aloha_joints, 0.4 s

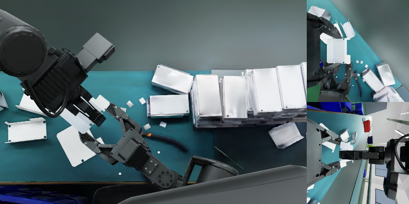R joints 7 -17 57 -103 -3 7 -14, 304 166 76, 68 69 -26, 71 -70 0, 69. L joints -105 41 -130 -112 124 51 32, 325 187 82, -1 0 -100, -71 -71 1, 98. Camera 148 35 836, 22 -2 -97, -11 -99 0
[-1.837, 0.721, -2.272, -1.958, 2.164, 0.886, 0.563, 0.91, 0.117, -0.303, 0.997, -1.798, -0.061, 0.114, -0.252, 0.64]

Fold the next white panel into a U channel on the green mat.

[-1.837, 0.721, -2.272, -1.958, 2.164, 0.885, 0.562, 0.81, 0.094, -0.328, 1.030, -1.845, -0.089, 0.142, -0.287, 0.60]
